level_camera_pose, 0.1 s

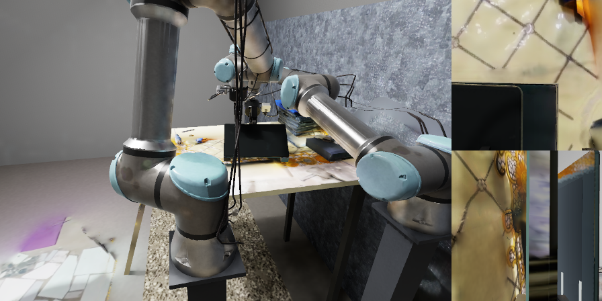R 126 375 1073, -2 42 -91, -1 -91 -42, 24. L 51 341 1049, 0 98 19, 3 -19 98, 72. Camera 462, 0 41 91, 100 0 0
R532594518498542409499409458024 L513585512500598519503481598072

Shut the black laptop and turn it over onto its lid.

R532594518498542409499409458000 L513589515501599517503483599073
